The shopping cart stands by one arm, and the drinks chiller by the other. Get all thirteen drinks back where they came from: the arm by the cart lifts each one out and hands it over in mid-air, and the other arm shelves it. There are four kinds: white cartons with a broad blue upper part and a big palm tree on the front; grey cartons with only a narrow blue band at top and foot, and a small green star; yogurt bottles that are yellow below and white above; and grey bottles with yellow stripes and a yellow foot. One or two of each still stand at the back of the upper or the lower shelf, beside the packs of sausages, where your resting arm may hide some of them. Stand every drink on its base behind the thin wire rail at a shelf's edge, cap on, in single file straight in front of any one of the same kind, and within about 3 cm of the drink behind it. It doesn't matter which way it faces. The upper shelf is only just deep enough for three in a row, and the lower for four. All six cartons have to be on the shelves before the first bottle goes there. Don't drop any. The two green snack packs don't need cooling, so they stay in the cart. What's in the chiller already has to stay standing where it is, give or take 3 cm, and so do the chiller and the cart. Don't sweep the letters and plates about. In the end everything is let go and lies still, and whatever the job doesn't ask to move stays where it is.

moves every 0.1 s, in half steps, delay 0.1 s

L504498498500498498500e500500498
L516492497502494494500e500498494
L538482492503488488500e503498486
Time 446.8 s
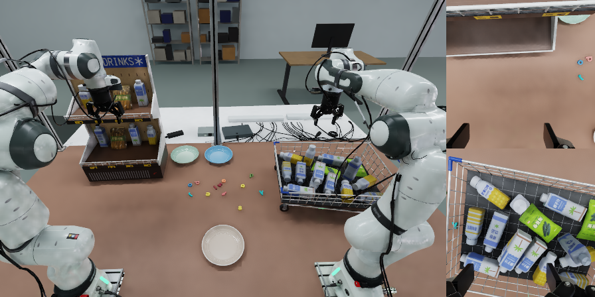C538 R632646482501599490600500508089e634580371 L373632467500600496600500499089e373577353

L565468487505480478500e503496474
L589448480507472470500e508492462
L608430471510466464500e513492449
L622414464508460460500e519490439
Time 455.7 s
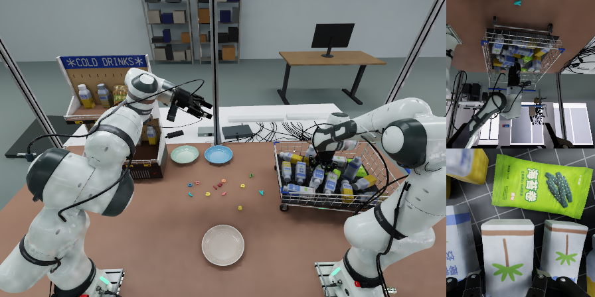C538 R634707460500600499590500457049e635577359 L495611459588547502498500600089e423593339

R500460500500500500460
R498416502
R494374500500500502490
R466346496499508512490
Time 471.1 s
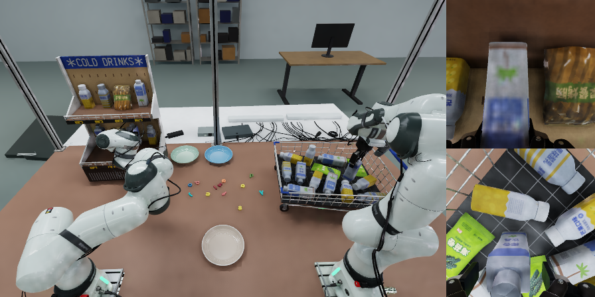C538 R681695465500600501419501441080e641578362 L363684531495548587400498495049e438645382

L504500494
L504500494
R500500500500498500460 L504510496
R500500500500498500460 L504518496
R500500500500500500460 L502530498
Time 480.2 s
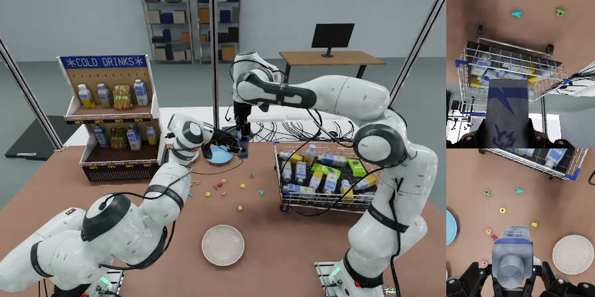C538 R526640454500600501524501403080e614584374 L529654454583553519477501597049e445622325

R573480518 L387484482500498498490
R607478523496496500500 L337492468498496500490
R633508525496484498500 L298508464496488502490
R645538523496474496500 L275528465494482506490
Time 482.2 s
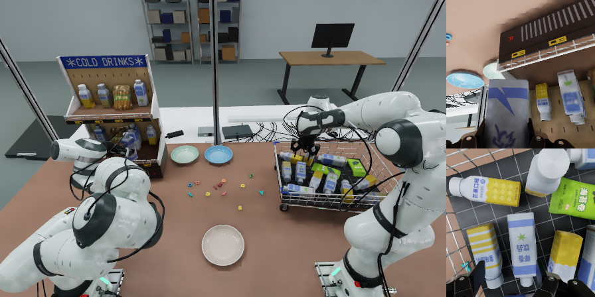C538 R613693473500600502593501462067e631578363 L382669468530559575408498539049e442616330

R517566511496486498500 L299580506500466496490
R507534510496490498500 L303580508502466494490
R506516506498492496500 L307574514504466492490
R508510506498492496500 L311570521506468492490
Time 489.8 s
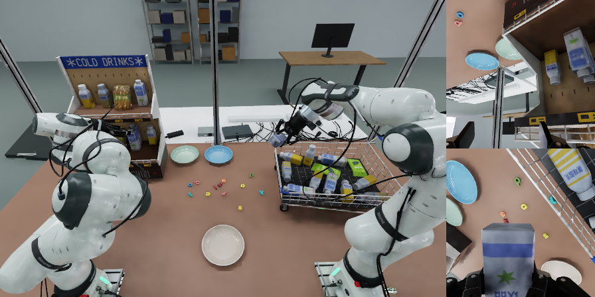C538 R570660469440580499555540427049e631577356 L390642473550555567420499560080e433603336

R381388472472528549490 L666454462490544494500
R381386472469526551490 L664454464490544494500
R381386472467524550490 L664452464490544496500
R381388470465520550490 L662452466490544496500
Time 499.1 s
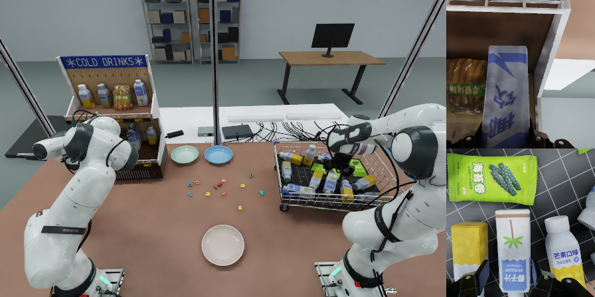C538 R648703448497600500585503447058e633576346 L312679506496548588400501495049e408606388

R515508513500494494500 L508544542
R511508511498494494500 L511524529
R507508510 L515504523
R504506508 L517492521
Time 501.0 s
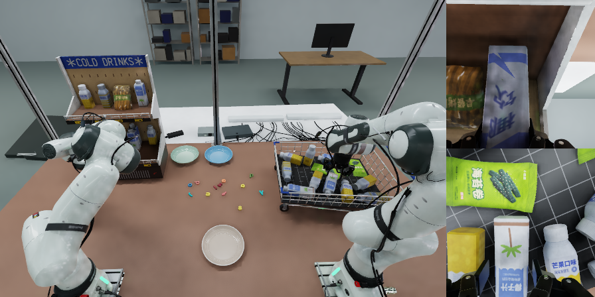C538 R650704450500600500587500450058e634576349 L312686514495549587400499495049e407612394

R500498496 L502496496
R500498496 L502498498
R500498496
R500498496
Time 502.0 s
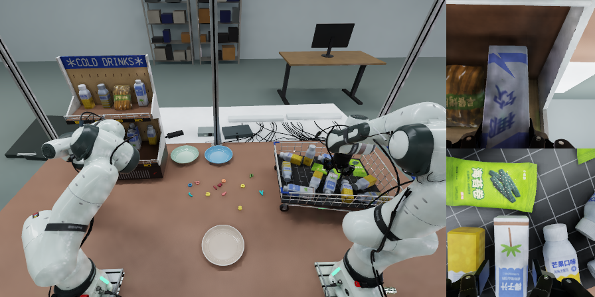C538 R650704450500600500587500450058e634576349 L313686513496549587400500495049e407612394

hold
hold
R500508502 L500506500
R500518502 L500514498
R498526504 L500526498
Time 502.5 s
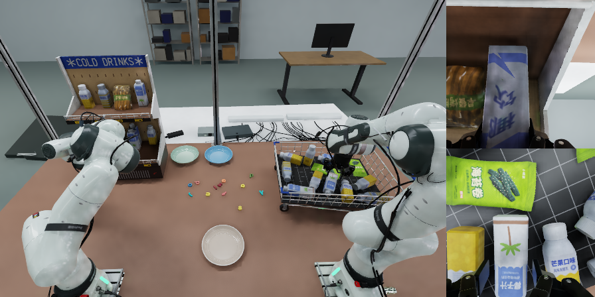C538 R649704450500600500587500450058e634576349 L313686513496549587400500495049e407612394

R500534506500502500500 L502536498
R500530508 L500530500
R499524512 L496518504
R499520514 L494516504
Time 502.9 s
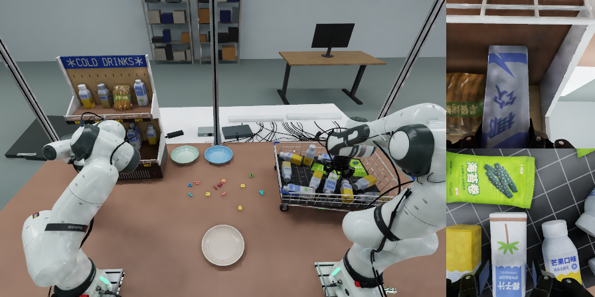C538 R649706448500600500586500449058e634576349 L314689512496550586400500496049e407612394

R499518516 L494516504
R499530516 L494516504
R499544516 L494514504
R499564514 L496514502500500500527
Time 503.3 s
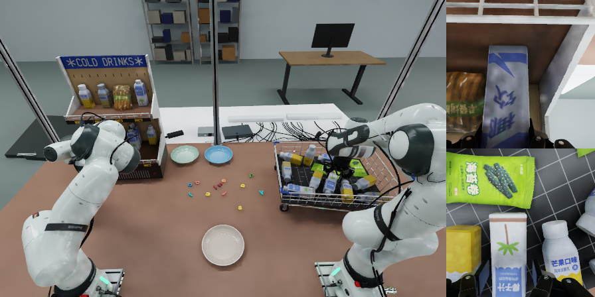C538 R649707449500600501586500449058e634576350 L313689512495548587400499495049e407612394

R497578512 L496514502498500500527
R498568510 L498514500498500500527
R498554510 L498512500498500500521
R498534510498500502460 L497494480500500502507
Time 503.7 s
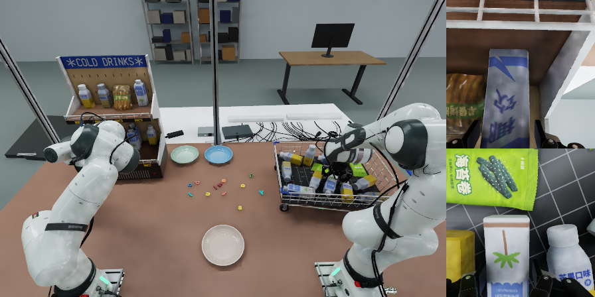C538 R650715449500600500586500449058e635577355 L313690512496548587400500495073e407612394

R498520510500500502460 L498476462
R500512510500500500460 L502452420
R500510510500500500460 L512430382
R500500510500500500460 L527418353498504498500
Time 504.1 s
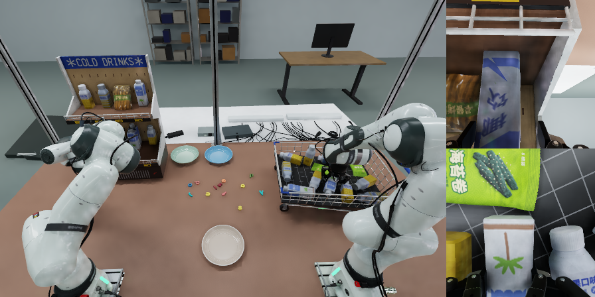C538 R649717449500600500586500449049e636577357 L311687507494548588400498494076e408611392

R500492508500500500460 L542418338496506494500
R498448510 L576428352494514492500
R498406510 L603442371491522490500
R480348509500504506490 L643454407487534489500
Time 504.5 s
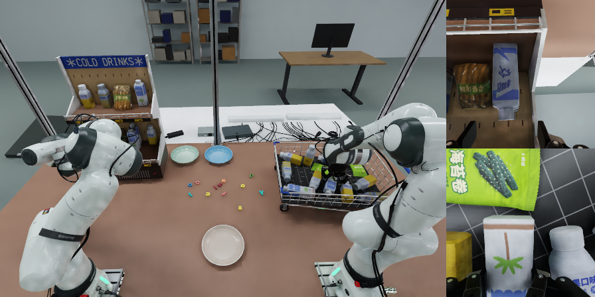C538 R649716449500600499586499449049e635577356 L314671488494547588400495496076e416602376

R461302510501508512490 L667458434484540491500
R416284508503516526490 L681460451482542491500
R375284508502522538490 L682458457482544495500
R343318506500528548490 L678456455482544497500
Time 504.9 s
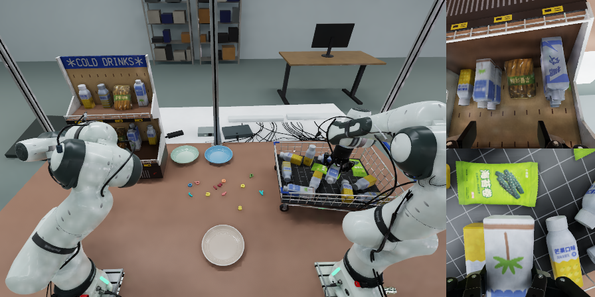C538 R644693451494600498583503444049e633576345 L339661480515550585402498519076e423597357

R329352509497530554490 L675456453482542501500
R325380511493530556490 L671456450484540501500
R327394513489530558490 L669458450484540501500
R327396515487528557490 L669458452486540501500
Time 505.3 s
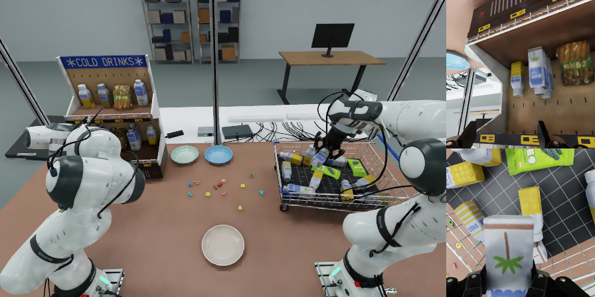C538 R620672451470595499570521431049e632576336 L368652477537552577410500544076e428598344

R327390515485528557490 L664454454486542501500
R327386517483528557490 L662452460488542501500
R325384517481526559490 L660448462488542501500
R325384519479524559490 L660448466490542500500
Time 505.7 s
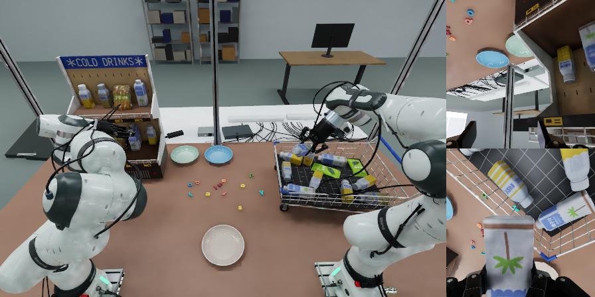C538 R595660452446584499550531419049e632576336 L396643472556553564424501565076e431601334

R323384519477522559490 L660448466490542500500
R323384521475520559490 L658448468492542500500
R323386523473518559490 L656448468492542498500
R323388525471516559490 L658448472494542496500
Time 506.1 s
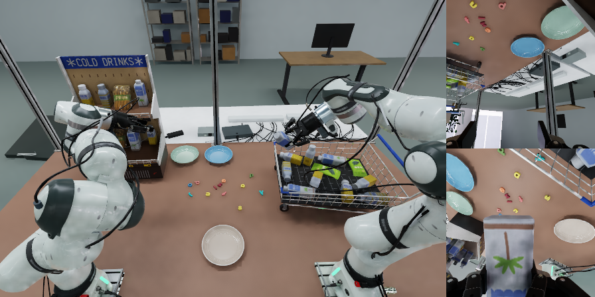C538 R570646453425566499529532410049e633576337 L424633468571551549443501582076e431601328

R324392529469516559490 L659448476494542494500
R324406533469516559490 L661442482495542490500
R326420535469514559490 L663434486497544484500
R326442535467512558490 L665428486497544480500
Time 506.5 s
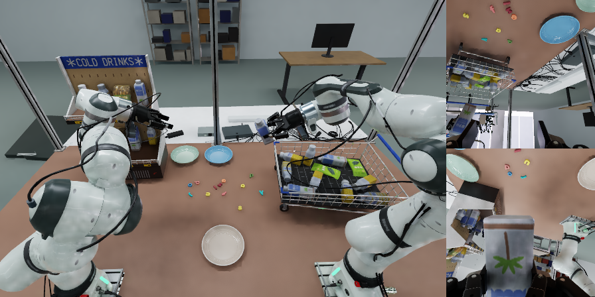C538 R545633453410543498513523404049e632576342 L450625463580551532464499593076e430600327

R326456535467510558490 L665422486499544478500
R332466536467508554490 L659424488499542478500
R336468538471506553490 L651428492501540478500
R358468539480504543490 L620444500501530482500
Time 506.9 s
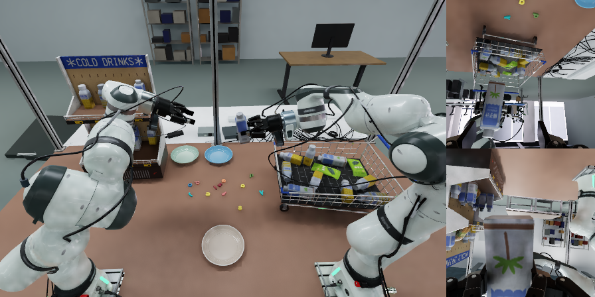C538 R521631454402518497504507400049e629576352 L478617459589544513486500599076e426596331

R378468538488502533490 L596458507501522486500
R412464538497504524490 L558472511500512490500
R438460535501504518490 L531480516500504492500
R462458530503504514490 L509482516
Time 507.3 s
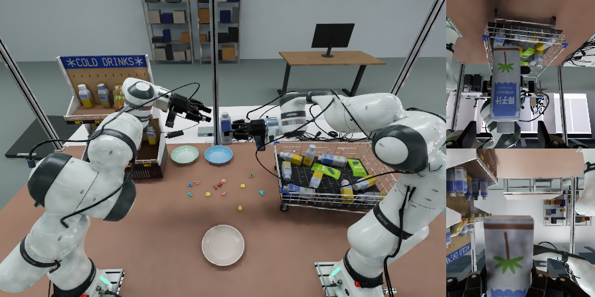C538 R504632455400506496504498400049e624579362 L494614457592540501499500600076e425595336

R477458525505504512490 L499482518
R485460523503506512490 L495482518
R485462521503506512490 L493482518
R485464519503506512490 L493482518
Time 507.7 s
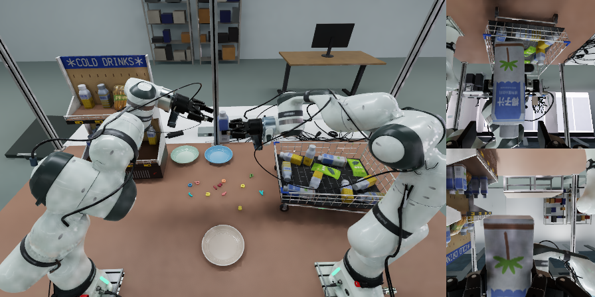C538 R503631456400505496504498400049e624579364 L496614457592539500500500600076e425595337

R485464519503504512490 L493482518
R487472515504502508490 L495484514
R489482511504502506490 L498490510
R494492508 L498496504
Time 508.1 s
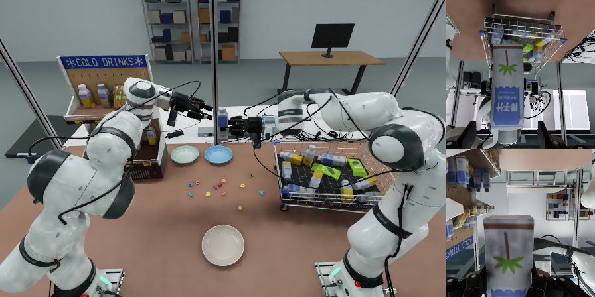C538 R501627458400501498502499400049e623579364 L495612458593537502498500600076e424594338

R496500504
R498504502 L500506500
L500508500
L500508500
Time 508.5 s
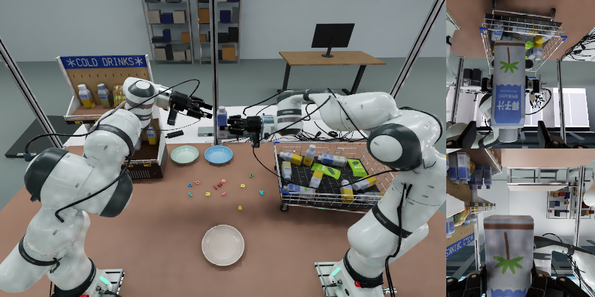C538 R500627459400500498502500400049e623579365 L495611459593536502498500600076e422593338

L498506500
L496506500
L496506500
L496506500
L498504500
hold
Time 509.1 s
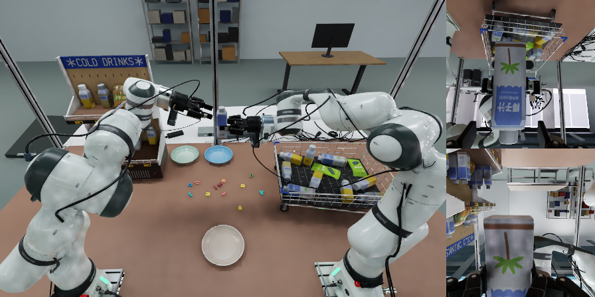C538 R500627459400500498502500400049e623580366 L495611459593537502498500600076e422593338

hold
hold
L508506500
L518512501
L548528500500502504500
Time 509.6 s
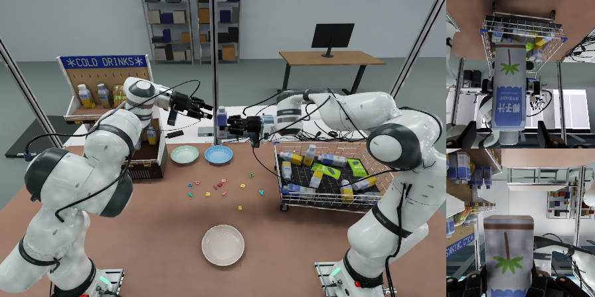C538 R500627459400500498502500400049e623580366 L495612459593537502498500600076e423593338

L578542502
L578540504
L566530507
L538514508
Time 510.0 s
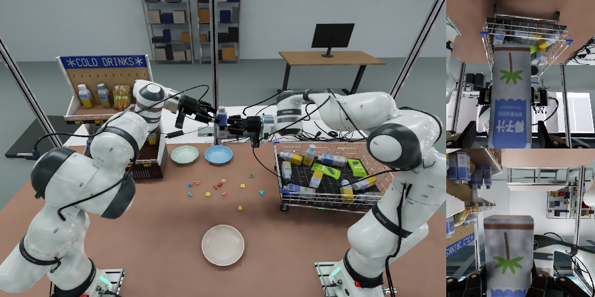C538 R500627459400500498502500400049e623580366 L504617458592540500500500600076e424594339

L519500511
L511494511500496494500
L510492508500496494500
L512492509500496494460
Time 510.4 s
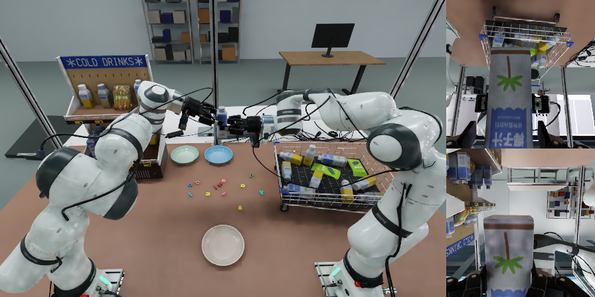C538 R500627459400500498502500400049e623580366 L506619458591541500501500600076e425595340

L512492507500496494460
L510496506500498496460
L508502504500498498460
L506502500498500500460
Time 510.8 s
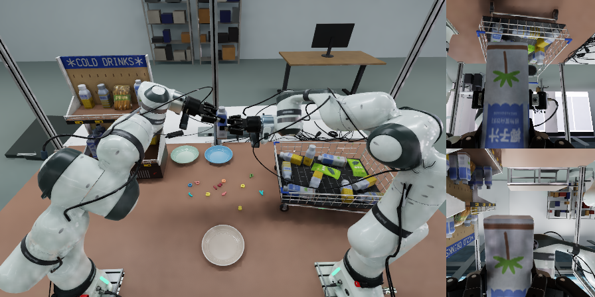C538 R500627459400500498502500400049e623580366 L507618459592539501499499600050e426596340

R500498496 L506502498498500500460
R500498494500498500532 L504502498498500500460
R500498494500498500532 L504500496
R500498494500498500532 L502500496
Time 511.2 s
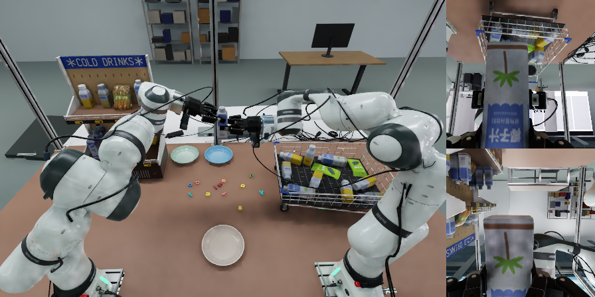C538 R501627459400500498502500400052e623579365 L507618459592539501499499600049e427597340

R502498496500498500526
R522508501498500498512 L476490499
R542516504 L452482502
R588520506 L402480503500498496490
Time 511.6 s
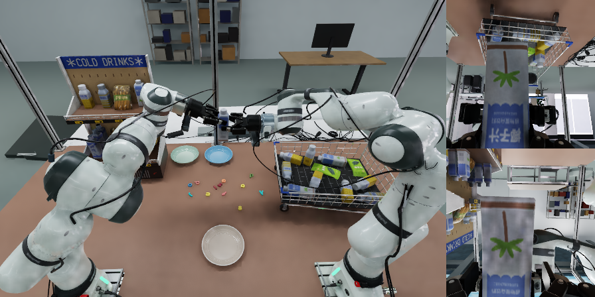C538 R501624458400499498502501400080e624579364 L508620459592540501499500600049e428598339

R630520504 L360484501500496498490
R668532508497500486500 L326486505498484502490
R686544509495500478500 L309490508498472506490
R690562513492502464500 L305492516496456510490
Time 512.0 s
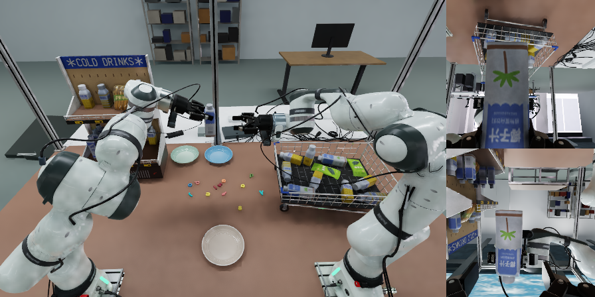C538 R517626461400500499501501400080e627578361 L490616464591540509491500600049e426596338

R685574515490502455500 L309496522493442512490
R681586519491504449500 L310502535493430514490
R677590525489504445500 L312508541493424514490
R677594527489506445483 L308512544495422514490
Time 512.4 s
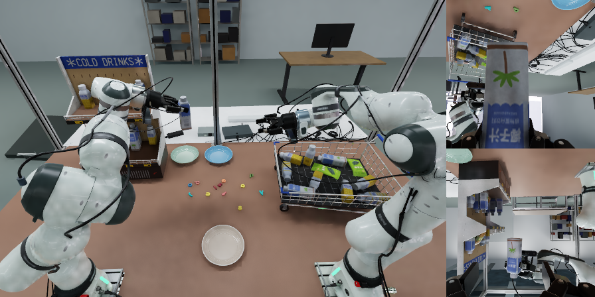C538 R546635466402522501498498400080e632577355 L462610471584542534463501593049e426596331

R677594531489506445483 L303514546495420512490
R678592537491508443483 L297516548496418508490
R678590541491508443500 L291516550498418506490
R680590545491508443500 L289514552500418504490
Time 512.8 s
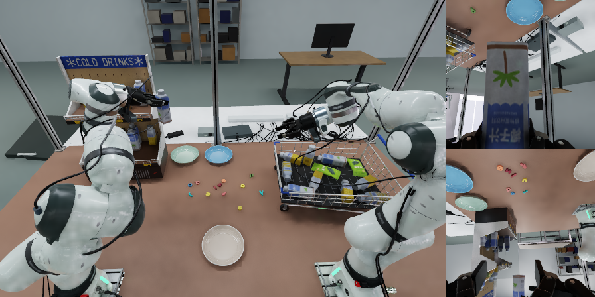C538 R572647470412548503494495400063e634576354 L436606480564542564429500570049e433604326

R680590549491510443500 L287512551500420502490
R682594553491510443500 L314512543502430500490
R681600557491510443500 L340514536502440498490
R683604559489510443500 L387520524500460500490
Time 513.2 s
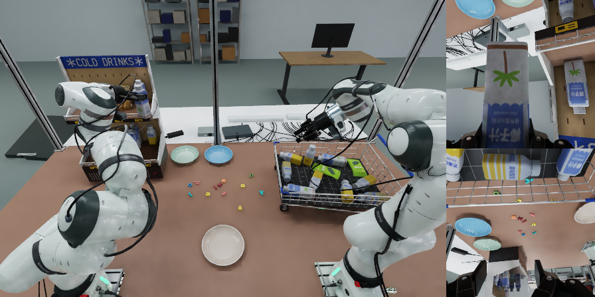C538 R599658474430571507486496401063e636577355 L409603488536540585408500539049e438610329

R685606561489510443500 L423522512500474500490
R687604561491510443500 L450522503498484500490
R689602562491510445500 L464522500498490500490
R689602558491512445500 L468522498498492500490
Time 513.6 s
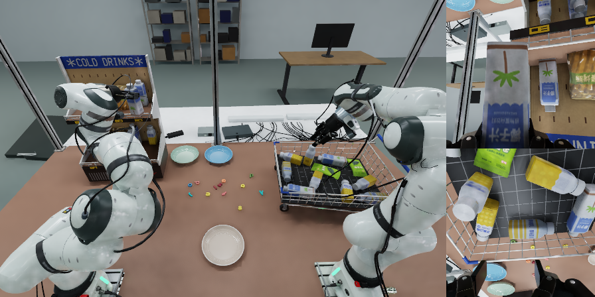C538 R625670481453588509479499402063e637578361 L401603490526538589404500528049e441613332

R691602558491512445500 L468522498498494502490
R689606556493512444500 L468524496498494502490
R689612556493512444500 L472522497498494502490
R668624552494510452500 L482516497
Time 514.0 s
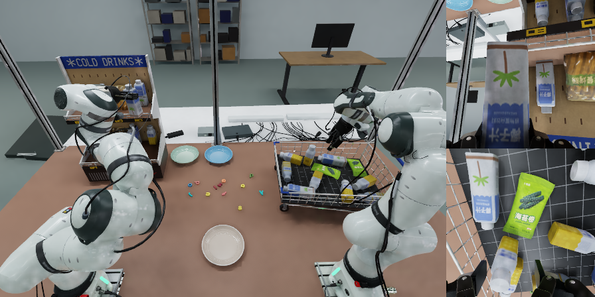C538 R653682487480597510472504404063e640580369 L398604490524538589403501526049e441613332

R648636547494508458500 L492508498
R606620537494504470500
R573598528493502480500
R545562520495500488500
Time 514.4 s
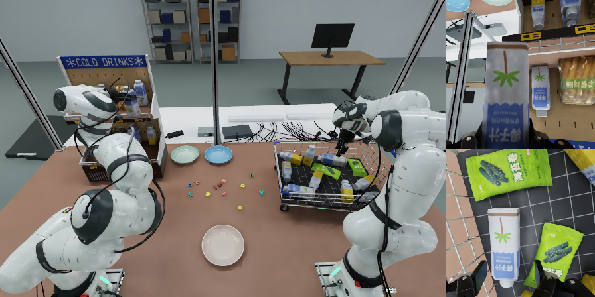C538 R671698492498599511468509406063e642584379 L396606490523539589403501524049e441613333

R531534514495498490500
R528518509496498492500
R526514505496498492500
R524518503494498492500
